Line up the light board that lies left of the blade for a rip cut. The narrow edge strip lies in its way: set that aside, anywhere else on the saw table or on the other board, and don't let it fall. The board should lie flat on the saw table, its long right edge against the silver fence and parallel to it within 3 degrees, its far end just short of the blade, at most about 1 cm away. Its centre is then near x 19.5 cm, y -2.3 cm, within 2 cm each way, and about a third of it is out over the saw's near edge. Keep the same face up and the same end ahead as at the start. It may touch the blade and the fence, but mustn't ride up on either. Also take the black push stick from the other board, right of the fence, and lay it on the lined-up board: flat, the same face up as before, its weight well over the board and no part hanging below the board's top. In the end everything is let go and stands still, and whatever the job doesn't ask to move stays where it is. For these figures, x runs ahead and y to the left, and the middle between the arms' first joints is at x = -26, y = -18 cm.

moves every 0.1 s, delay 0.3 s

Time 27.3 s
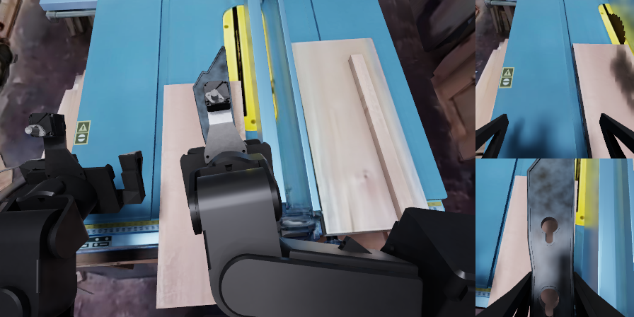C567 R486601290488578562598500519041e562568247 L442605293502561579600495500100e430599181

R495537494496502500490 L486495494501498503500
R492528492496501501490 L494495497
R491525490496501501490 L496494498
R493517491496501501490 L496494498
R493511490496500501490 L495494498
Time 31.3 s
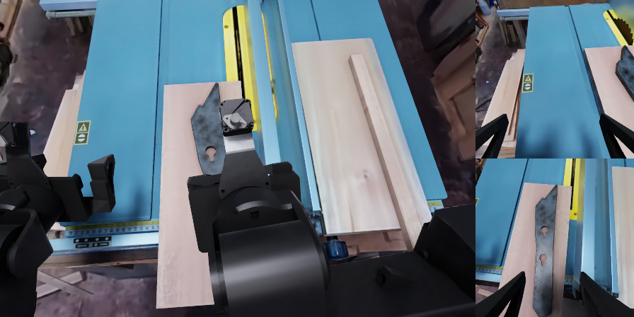C567 R495589279488575565599501517058e566557254 L436602291501558582600500498100e424596178

hold
hold
hold
hold
hold
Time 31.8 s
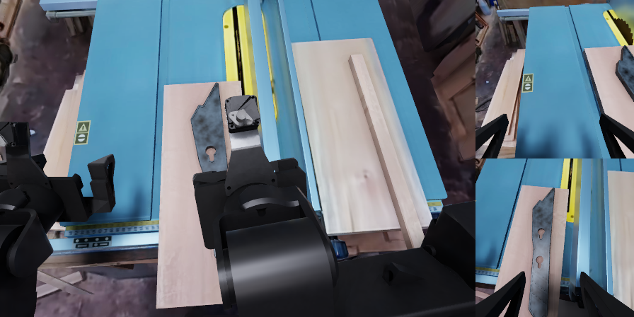C567 R496588280489574566599500517058e567556255 L436602291501558582600500498100e424596178

hold
hold
hold
hold
hold
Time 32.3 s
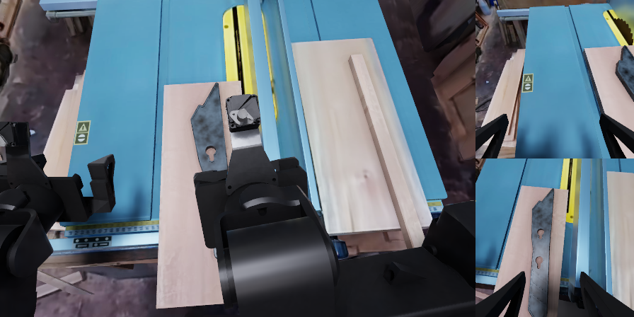C567 R496588280489574566599500517058e567556255 L436602291501558582600500498100e424596178

hold
hold
hold
hold
hold
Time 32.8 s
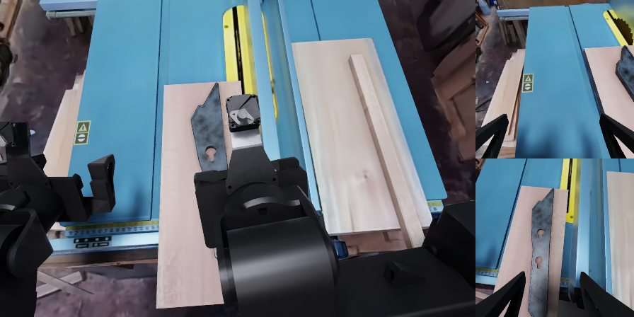C567 R496588280489574566599500517058e567556255 L436602291501558582600500498100e424596178

hold
hold
hold
hold
hold
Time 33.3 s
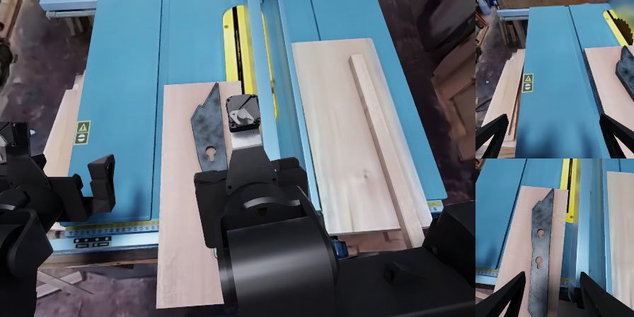C567 R496588280489574566599500517058e567556255 L436602291501558582600500498100e424596178

done
